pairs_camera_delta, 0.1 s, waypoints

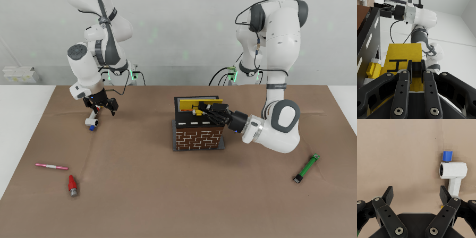R -349 -27 1011, 1 62 78, -99 -12 11, 84. L 90 -44 792, -91 -39 14, 4 -41 -91, 17. Camera 876, 1 -60 -80

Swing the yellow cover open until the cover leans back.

R: position x=+0 y=+0 z=+1 rotation rx=+0.0 ry=-0.1 rz=+0.0 grip=-1 | L: position x=+2 y=+4 z=+2 rotation rx=+1.6 ry=+0.1 rz=-0.1 grip=-17
